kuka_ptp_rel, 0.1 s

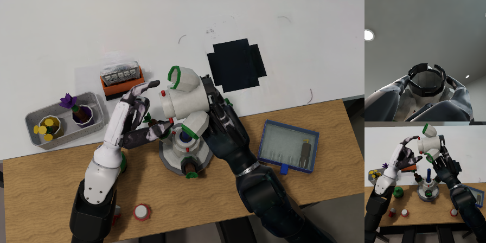R joints -31 -7 25 -23 83 -5 -38, 464 -32 341, 33 36 87, 91 10 -39, 59, tips 1 84 170, 0 157 180, -12 94 122, -29 102 125, -46 105 121. L joints -34 14 -12 -6 -19 -2 -4, 460 57 334, -3 -96 27, 78 14 61, 64, tips -3 93 160, -3 177 160, 11 110 106, 31 106 108, 49 108 108. Camera 181 63 1005, 34 -5 -94, -15 -99 0

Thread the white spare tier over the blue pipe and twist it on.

R: GRIP(14.4)
L: PTP_REL {A1 -0.14, A2 -0.13, A3 -0.07, A4 -0.05, A5 0.07, A6 0.18, A7 0.10}
L: GRIP(68.4)
